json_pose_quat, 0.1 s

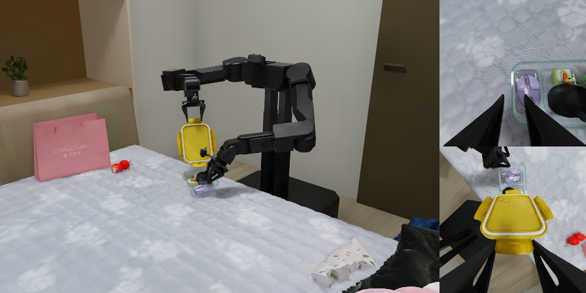R 411 -120 279, 15 23 -96, 79 -61 -2, 62. L 548 100 83, 51 -32 -80, -57 -82 -3, 34. Camera 1700 1211 818, -70 -63 -34, -67 74 0
{"right": {"position": [0.411, -0.120, 0.279], "rotation": [0.070, -0.890, -0.434, -0.117], "gripper": 0.062}, "left": {"position": [0.548, 0.100, 0.083], "rotation": [0.078, 0.904, -0.288, 0.305], "gripper": 0.034}}

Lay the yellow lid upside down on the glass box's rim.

{"right": {"position": [0.423, -0.112, 0.283], "rotation": [0.058, -0.891, -0.435, -0.116], "gripper": 0.021}, "left": {"position": [0.511, 0.095, 0.140], "rotation": [0.061, 0.859, -0.337, 0.380], "gripper": 0.046}}
